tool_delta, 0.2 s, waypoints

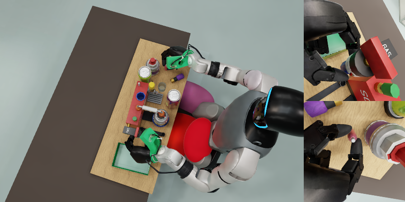R 68 1052 448, -36 87 -34, -69 0 72, 15, tips 5 76 130, 3 101 124, -42 41 60. L -62 994 117, -13 61 78, 99 0 17, 24, tips 5 -70 129, 1 -102 125, -42 -41 59. Camera 1110, 0 97 26, 100 0 0

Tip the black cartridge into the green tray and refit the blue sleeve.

R500500500500500500485t500500500i500500500 L492500506500499500476t500501500i500500500
